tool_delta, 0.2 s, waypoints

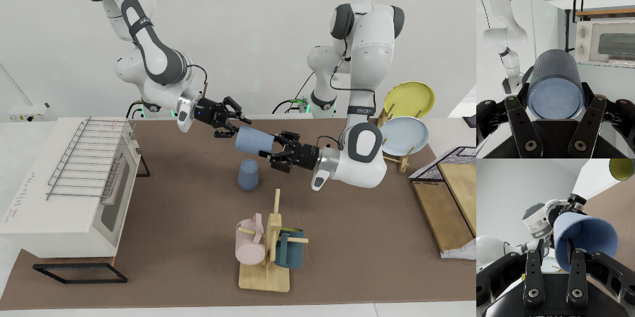R 33 600 579, 91 12 -39, -27 89 -37, 36. L 89 635 539, -94 -1 33, -33 -1 -94, 70. Camera 916, 1 80 61, 100 -1 0

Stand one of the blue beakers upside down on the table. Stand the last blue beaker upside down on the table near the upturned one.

R500502499500500500501 L501500498500501499460
